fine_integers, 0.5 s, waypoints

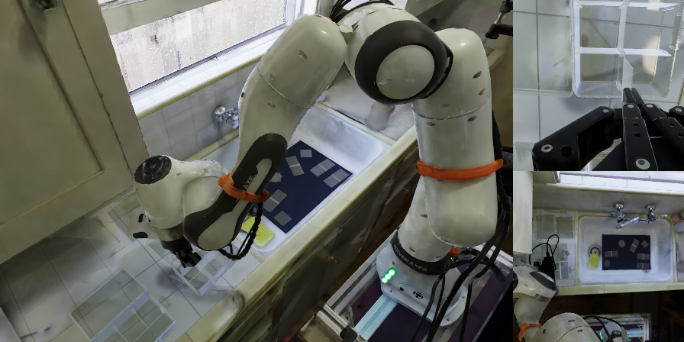R 374 429 103, -1 -1 -100, -99 -13 1, 1. Camera -49 565 868, 51 -46 -73, -67 -74 0
37392,42945,10292,23556,-20597,8,108

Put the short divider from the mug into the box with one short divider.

37338,42876,9993,23534,-20590,-18,0
